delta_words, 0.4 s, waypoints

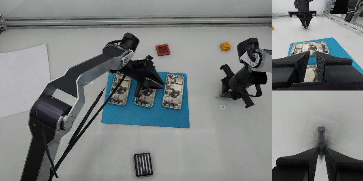R 349 620 268, 3 100 3, 35 2 -94, 16. L 93 587 287, 83 51 -22, -28 4 -96, 19. Camera 636, 0 91 41, 100 0 0

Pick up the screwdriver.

R left 1 down 5 away 1 tipnear 1 open 12 L right 0 close 1
